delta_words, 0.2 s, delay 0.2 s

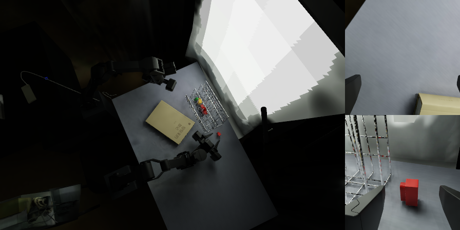R 228 1141 181, 72 26 64, 66 3 -75, 49. L -71 1098 482, 11 99 4, 90 -8 -43, 85. Camera 1193, -1 96 27, 100 1 0

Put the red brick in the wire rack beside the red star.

R right 7 down 9 away 6 ccw 1 tipright 2 close 7 L right 0 tipaway 0 open 1
